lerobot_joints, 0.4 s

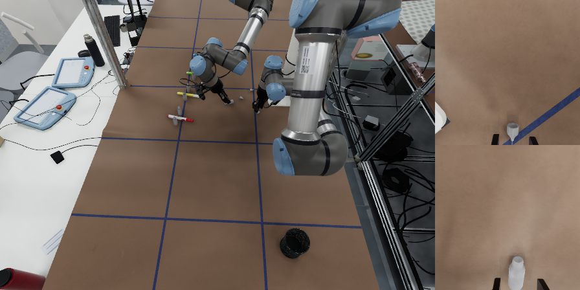R joints 26 -9 34 -98 128 37, 364 125 42, -47 -18 -87, 36 -93 0, 47. L joints -6 -101 -117 -102 -90 -228, 192 189 40, 8 -6 -99, 65 76 0, 40. Camera 383 1114 1006, 2 -57 -82, -100 -3 0
{"right_j1.pos": 25.6, "right_j2.pos": -8.6, "right_j3.pos": 34.2, "right_j4.pos": -97.6, "right_j5.pos": 128.4, "right_j6.pos": 37.3, "right_grip.pos": 54, "left_j1.pos": -5.9, "left_j2.pos": -101.2, "left_j3.pos": -116.9, "left_j4.pos": -101.8, "left_j5.pos": -89.6, "left_j6.pos": -228.1, "left_grip.pos": 45}

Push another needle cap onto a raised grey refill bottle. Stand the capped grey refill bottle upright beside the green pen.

{"right_j1.pos": 24.5, "right_j2.pos": -9.4, "right_j3.pos": 33.0, "right_j4.pos": -95.0, "right_j5.pos": 128.0, "right_j6.pos": 38.5, "right_grip.pos": 54, "left_j1.pos": -6.0, "left_j2.pos": -102.1, "left_j3.pos": -113.1, "left_j4.pos": -104.8, "left_j5.pos": -89.6, "left_j6.pos": -228.1, "left_grip.pos": 45}
